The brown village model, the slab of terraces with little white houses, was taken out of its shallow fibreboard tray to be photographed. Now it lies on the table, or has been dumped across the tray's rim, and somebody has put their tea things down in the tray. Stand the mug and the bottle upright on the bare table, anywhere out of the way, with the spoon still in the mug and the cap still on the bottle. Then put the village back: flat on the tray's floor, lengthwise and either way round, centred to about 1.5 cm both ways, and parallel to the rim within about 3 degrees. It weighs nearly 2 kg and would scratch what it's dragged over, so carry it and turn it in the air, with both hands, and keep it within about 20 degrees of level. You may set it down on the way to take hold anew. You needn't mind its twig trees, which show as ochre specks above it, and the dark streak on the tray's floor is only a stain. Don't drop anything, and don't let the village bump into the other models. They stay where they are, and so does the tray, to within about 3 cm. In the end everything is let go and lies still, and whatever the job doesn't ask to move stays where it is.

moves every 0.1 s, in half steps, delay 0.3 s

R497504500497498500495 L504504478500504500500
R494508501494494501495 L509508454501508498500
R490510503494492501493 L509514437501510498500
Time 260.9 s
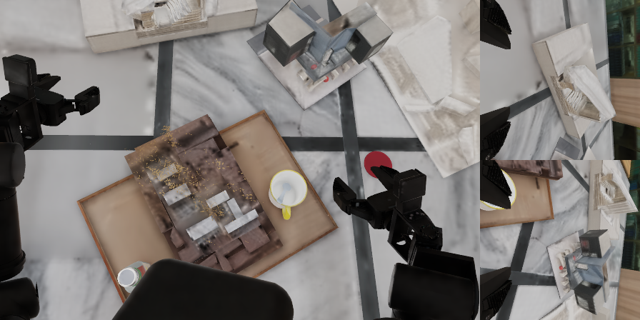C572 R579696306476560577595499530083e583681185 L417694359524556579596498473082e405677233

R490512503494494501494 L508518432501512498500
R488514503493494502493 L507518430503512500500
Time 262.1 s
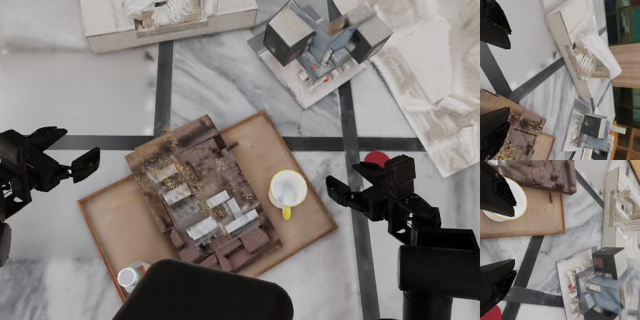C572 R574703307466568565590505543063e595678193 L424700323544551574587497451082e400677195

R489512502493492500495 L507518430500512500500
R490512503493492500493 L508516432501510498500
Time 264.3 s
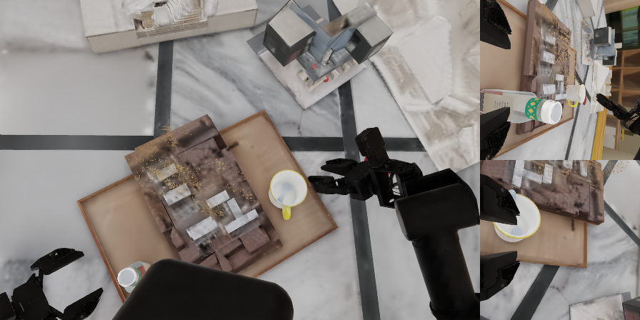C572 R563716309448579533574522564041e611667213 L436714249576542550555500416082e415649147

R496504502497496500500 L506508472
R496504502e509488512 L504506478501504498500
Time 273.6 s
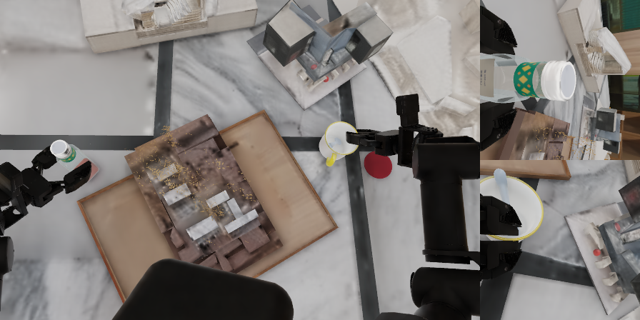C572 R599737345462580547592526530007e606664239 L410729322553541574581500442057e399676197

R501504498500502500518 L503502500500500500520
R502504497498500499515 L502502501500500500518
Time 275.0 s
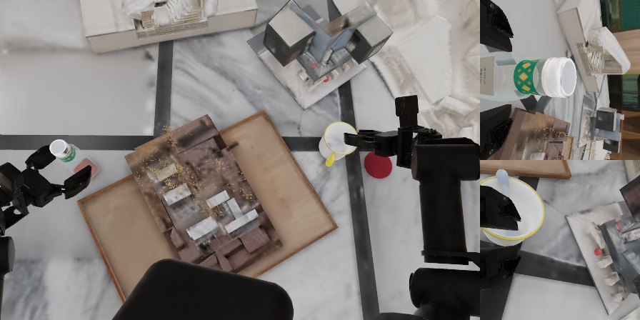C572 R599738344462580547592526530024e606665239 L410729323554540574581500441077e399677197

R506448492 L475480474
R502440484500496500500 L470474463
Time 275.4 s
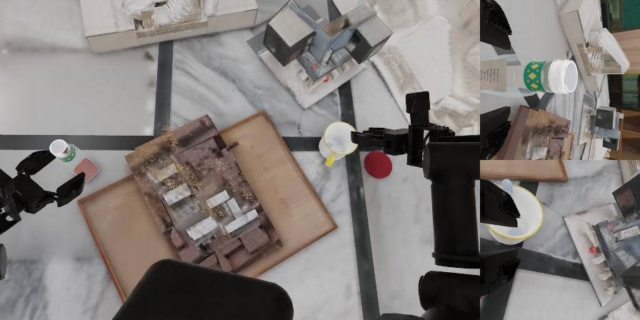C572 R601729342463580547592525530034e609662237 L407727318554540574581500441082e398675193

R464480481495484496500 L470472460
R451480481496480495500 L466470452499500504500
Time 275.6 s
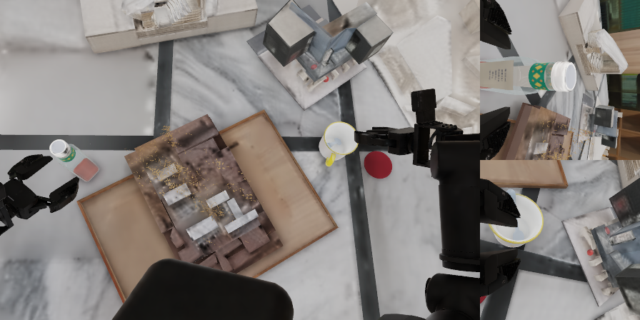C572 R602724341463580547592525531034e611660236 L404725314554540574581499441082e397673190

R441488482496476495500 L473472453
R440494480496476495500 L496474455494506511500
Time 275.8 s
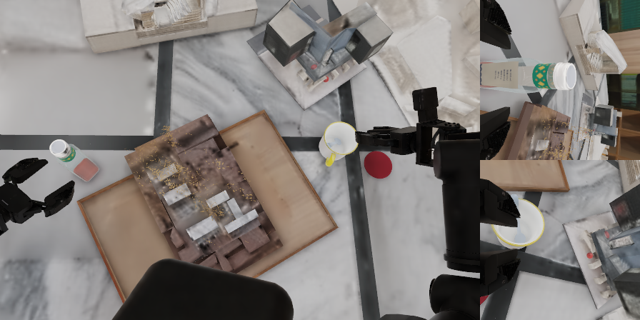C572 R600722339462581544591524534034e612659235 L402723311554540574581499441082e397672187

R441494482496476495500 L515476456491510518500
R441494482496474495500 L534476458489514522500
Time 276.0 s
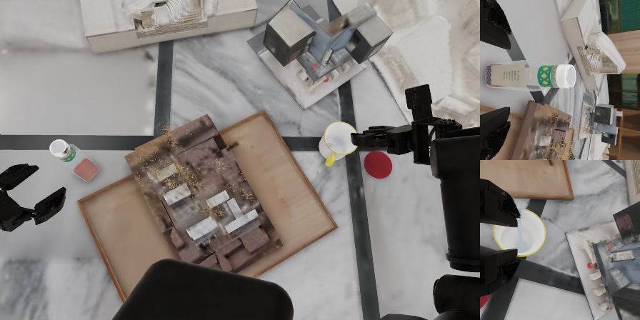C572 R595720338460583540589523540034e613658235 L399720306554541573581500441082e396669183

R441494482498474493500 L544480458488516523500
R443494480498476493500 L549482461486520522500
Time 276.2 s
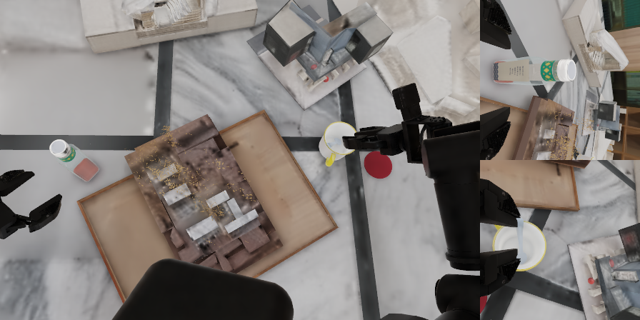C572 R589720335459584535585522547034e614657236 L400718301554546571579502439082e395666178

R443494480496476495500 L552482464485524521500
R443494480496474495500 L554486470484528518500
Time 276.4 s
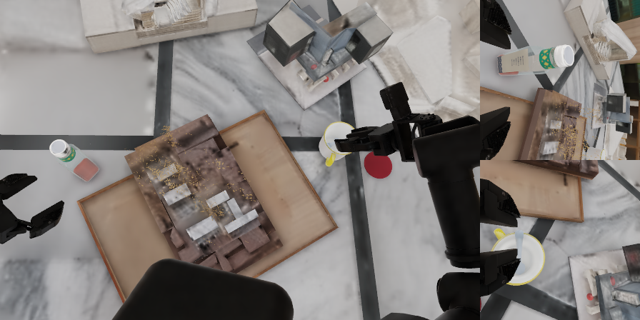C572 R583719333458585531581521554034e614656237 L404716297553553566576505435082e393662175

R443496480499474494500 L557488473485530516500
R444496478499474494505 L557492480488532513500
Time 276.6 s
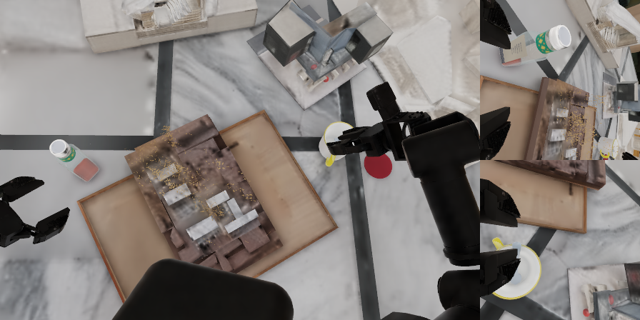C572 R578719331457586526577520561034e614655239 L409715293554560559570507429082e390657173

R442496477498472496505 L558494483487534510500
R443496480499472494500 L554498490488536509500
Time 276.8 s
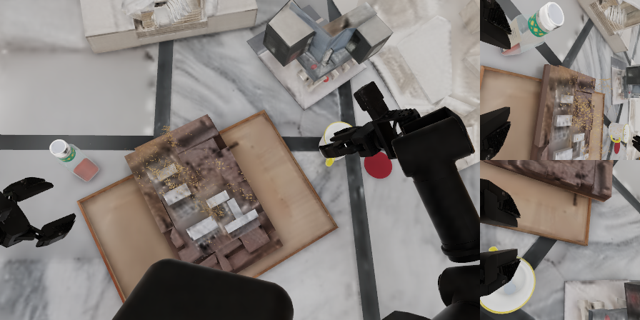C572 R572719329457588521571519567034e614654240 L414714289555567550562507422082e386653175

R444498478499472494500 L554500498492536507500
R441498476501472496500 L553504502494536505500e467480575
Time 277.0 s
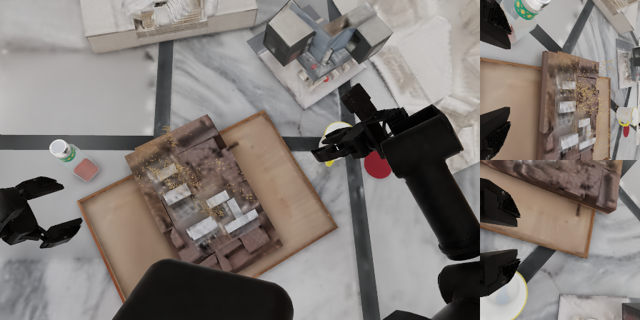C572 R566719327456588517565518573036e613653242 L420713287558572539552505415082e382650179

R442500477501472496500 L553504502495538504500
R442500477501472496500 L550504507495538504500
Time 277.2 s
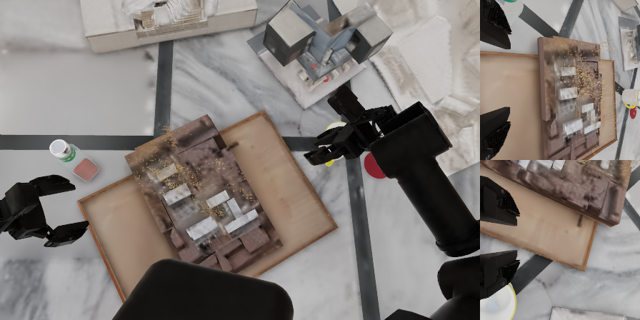C572 R561718324457589512558517579038e613652244 L425713286560575529541503409082e378647185

R442500477504472495500 L546506509495538504500
R442502474504470495500 L544508511498538503500
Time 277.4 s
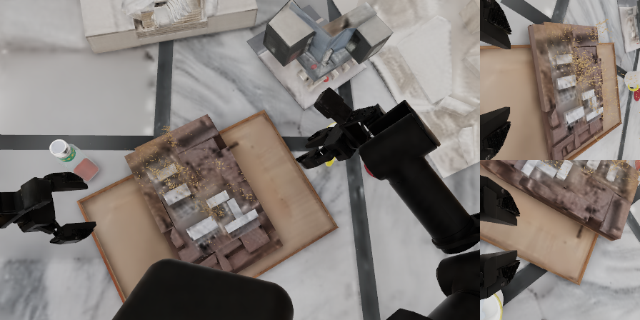C572 R555718322458590508551516585038e612652246 L431714286562576519528501404082e375645193

R443502473501470496500 L543510512499538502500
R445504474502470494500 L544508518499538502500
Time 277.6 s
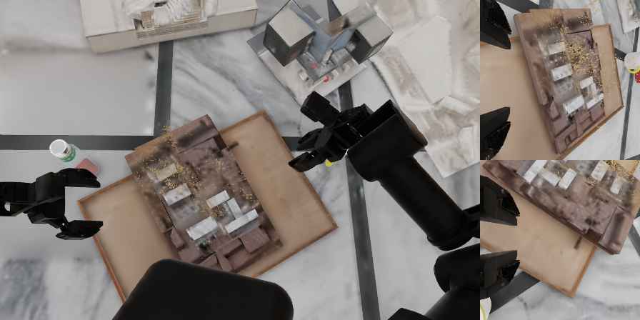C572 R549719320459591505543515589038e611651248 L436715286563577509515499401082e372642202

R445504474505470494500 L549506524503536500500
R444506471505468494500 L550504527503536500500
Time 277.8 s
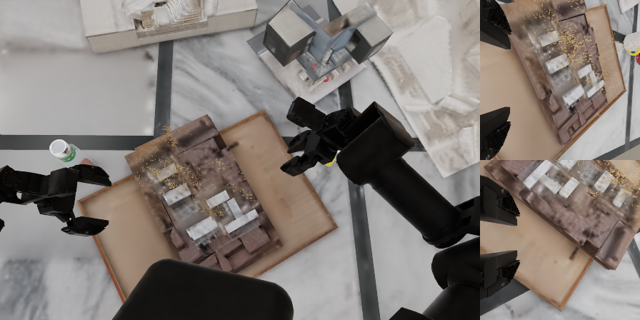C572 R544719317460592501533513593038e610651250 L440716286563578498501497400082e372642210

R444506471505468494500 L548508523503538500500
R444506471505468494500 L548508526503536500500
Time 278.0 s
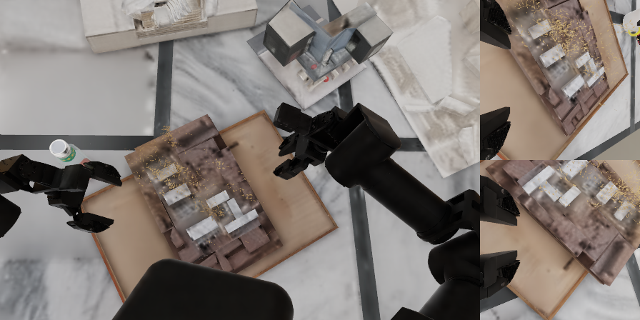C572 R538720315462593499524511596038e608651252 L444718287561578489487496401082e375649216

R447506471505468494500 L545510523503536500500
R448508469508468493500 L544508525504538501500
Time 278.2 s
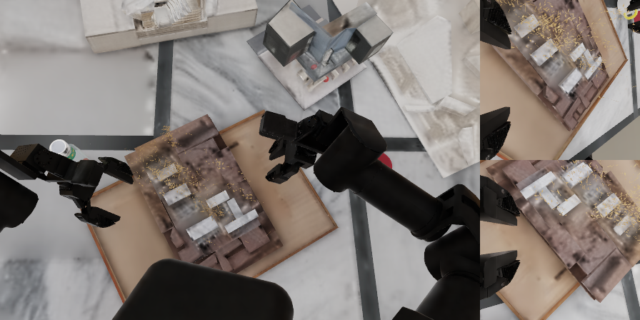C572 R533720312465593496513509599038e606651255 L449719288559578480473496404082e380656222

R448510469509468492500 L544510525504536501500e543506577
R447510468507466490500 L544510525504536501500e542496578
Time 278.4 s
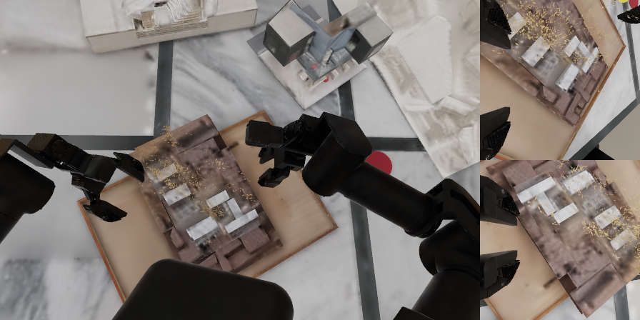C572 R527721309467594494502507600038e604651257 L454720290556578473460497408082e385661229

R448510469507466490500 L539510524504538501500
R454510471507468490500 L541510523504536501500
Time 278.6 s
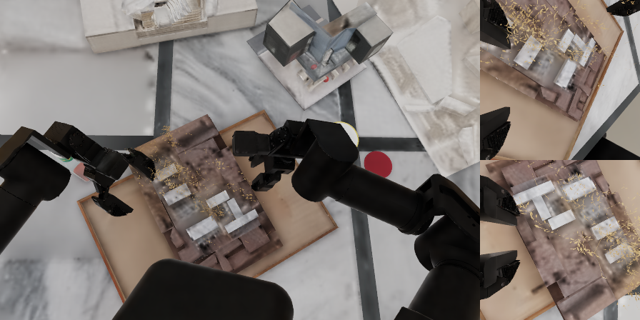C572 R522722307471595494491503600038e601651260 L458722291552579466448497415082e390663236

R460510473506472492500 L536510522504530501500
R470508480505480494500 L525506516504522501500e526476552
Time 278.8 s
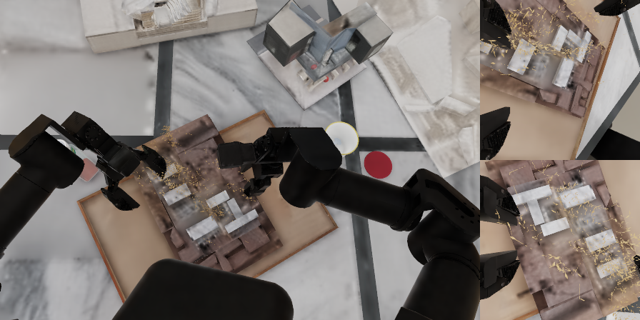C572 R516723304475597494480501598038e598651263 L462723293546579460437498423082e395663243

R476506485504484495500 L519504514502518501500e515468546
R480504487504486495500 L510504513502516504500
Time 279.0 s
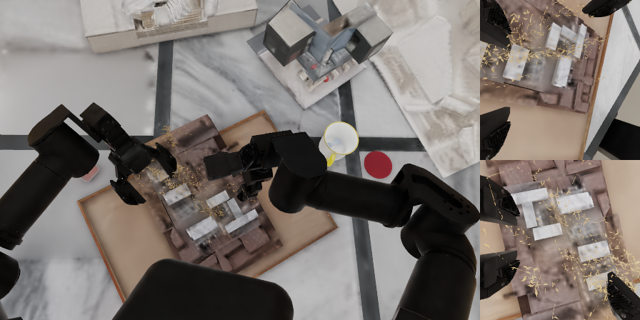C572 R512724301478597494469499595038e595650266 L466725295541580456428499431082e400664249

R484504488504488495500 L516504512502514501500
R487504490502490494500 L513502510503512500500
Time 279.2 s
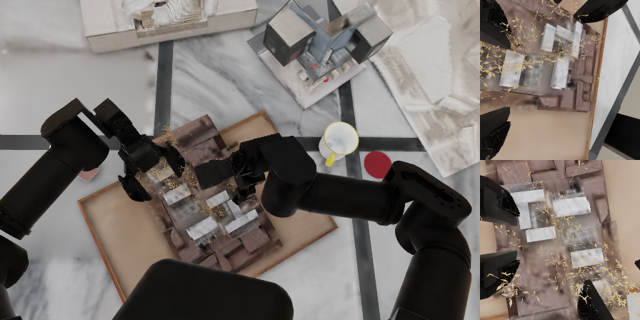C572 R508725299480598494463498593038e592650267 L469726296538580454423500437082e404662254

R490504493501492496500 L511502508503508500500e505474526
R494502495501494498500 L508500506502506501500e498468526
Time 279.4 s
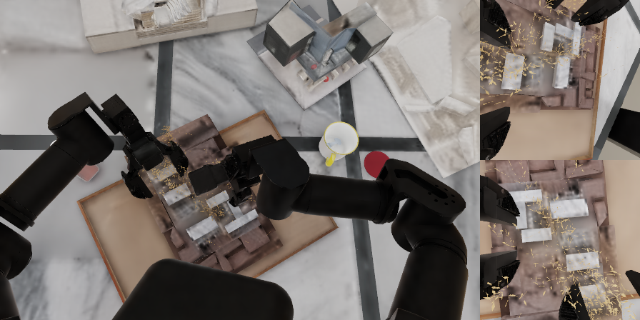C572 R506725298482598495459497591038e590650269 L470726297534581452419499441082e406661257

R495502496501494498500 L500500507502506504500
R492502497502494497500 L504500508502506501500
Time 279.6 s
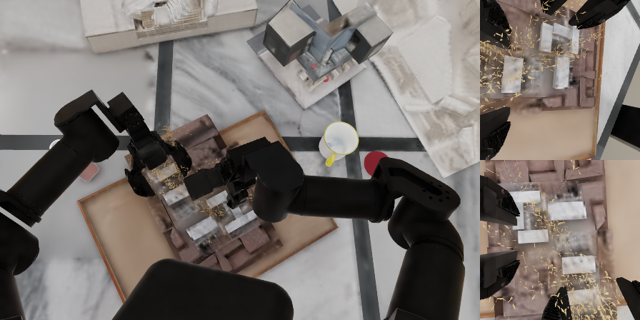C572 R505726297484599495456497590038e589650270 L472727298533581451417500444082e408660260

R492502494502494497500 L510500507501508498500
R495502496501494496500 L508500506503506500500e507478520
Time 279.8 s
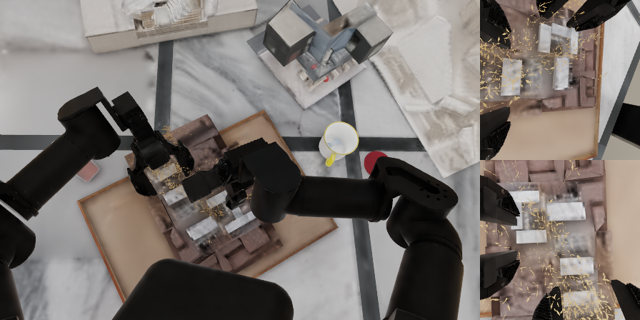C572 R504726296484599495454497589038e588650270 L472727298531581451416499446082e408657262

L504500505e499478514
L494498505
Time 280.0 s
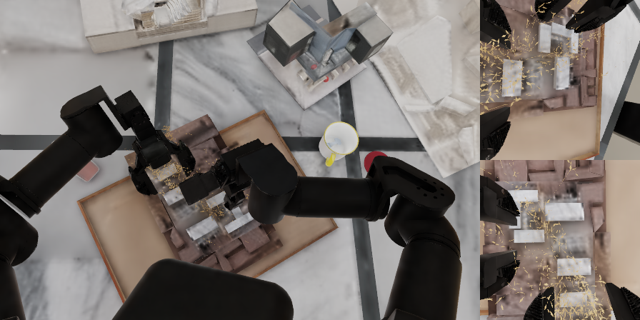C572 R503726296485599496452497588038e587649271 L472727298529581450414499449082e410657263

L498498503
hold
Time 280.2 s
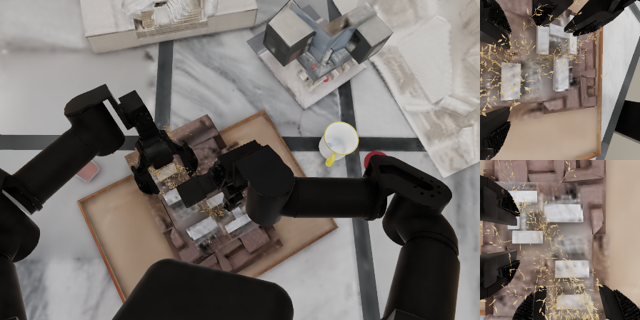C572 R502726295486599496450497587038e586649272 L474728299529582450413500450082e410656265

L500496503
hold
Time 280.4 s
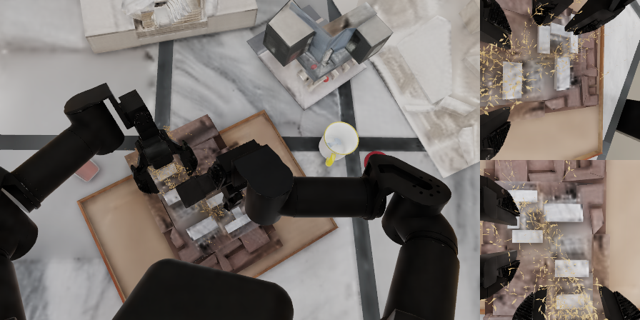C572 R502726296487599496450497587038e586649272 L473728299528582450413500450082e410655265

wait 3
R498522496 L501520496
R496544495499502502500 L500540493498502499500
R497536490 L498536489
R498532493 L501532488
R492532497 L503532492e508496509
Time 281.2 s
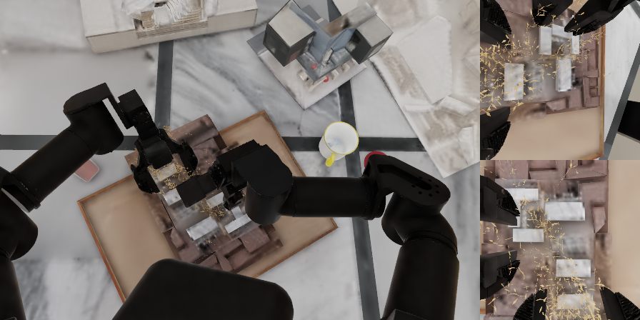C572 R502729296487599496450497587038e585650271 L473729299529582451413501450082e411655265

R498536493 L501534488e508494509
R498524496 L498520493
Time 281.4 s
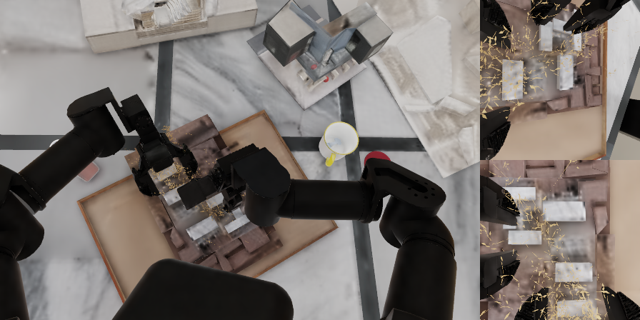C572 R502732295486599496451497587038e585652270 L473733298529582450413500451082e412656265

R498518496 L501514496
R495516496 L502514497
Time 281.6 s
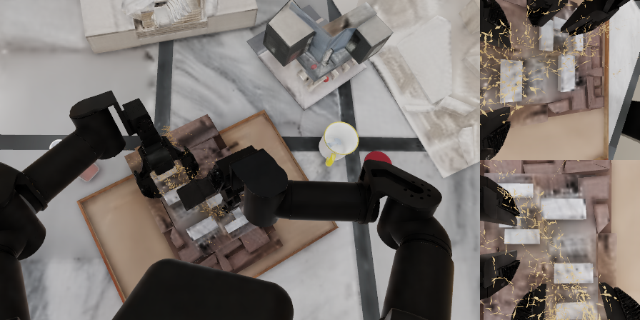C572 R502735295486599495451497587038e584653270 L474736297529581450413501451082e413656266

R496518495 L501516496
R497516498 L500516493
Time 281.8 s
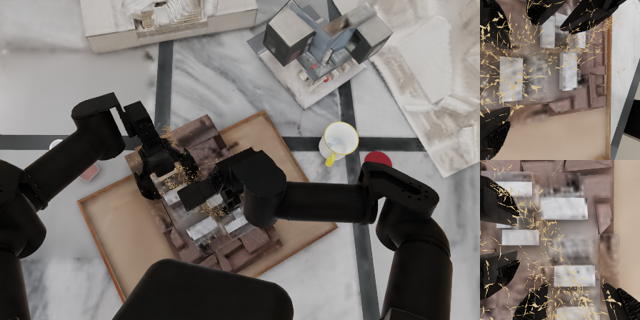C572 R502737295486599495451497587038e584654269 L474738297529582450413500451082e414656266

R497514498 L502514494
R497512498 L501512496
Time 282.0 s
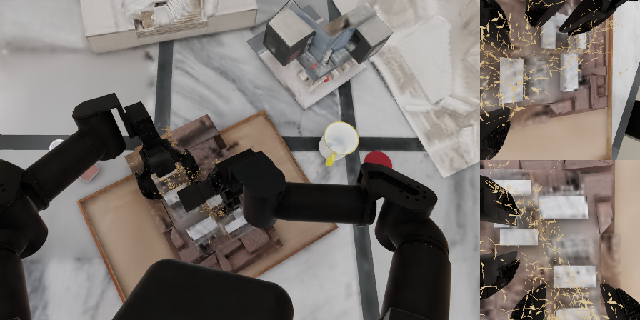C572 R502739295486599495451497587038e584655269 L474739297529582450413500451082e414656266

R498512496 L501512496
R498512496 L501514496e507494508
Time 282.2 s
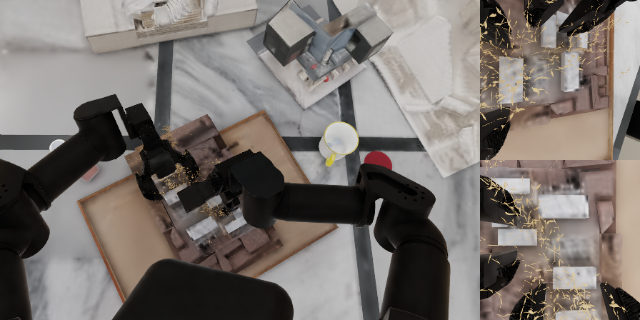C572 R502740295486599495451497587038e584655269 L474740297529582450413500451082e415657266

R497508498500500500462 L501510496499500502460e505494506
R497504498500500500462 L496504499500502503460
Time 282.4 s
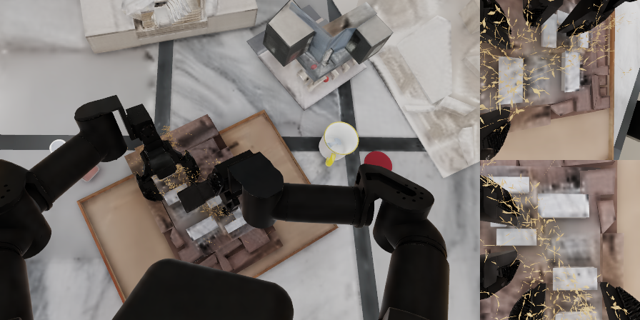C572 R502741295486599495451497587038e583656269 L474741297529582450413500451082e416657266

R497502498500500500471 L497500500500502500460
R497502498502500501477 L503500500500500500460
